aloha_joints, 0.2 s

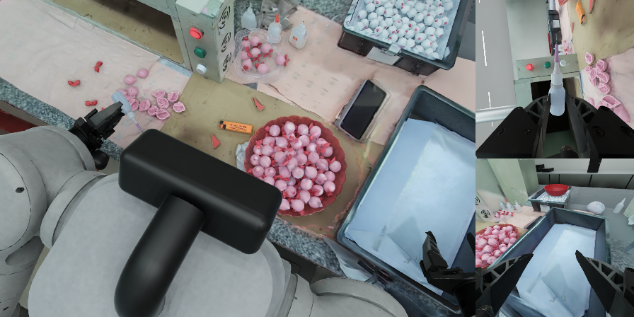R joints -125 -79 154 -120 1 29 81, 249 -409 185, 76 31 -58, 35 -94 -4, 82. L joints 150 -83 -122 -104 92 -38 46, 206 329 127, 96 -28 -7, -5 11 -99, 25. Camera 46 -49 875, 22 11 -97, 45 -89 0
[2.610, -1.445, -2.135, -1.807, 1.602, -0.659, 0.806, 0.30, -2.175, -1.376, 2.680, -2.092, 0.012, 0.503, 1.419, 1.00]

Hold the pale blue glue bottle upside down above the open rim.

[2.644, -1.466, -2.059, -1.872, 1.294, -0.799, 0.558, 0.22, -2.175, -1.376, 2.680, -2.092, 0.012, 0.503, 1.419, 1.00]
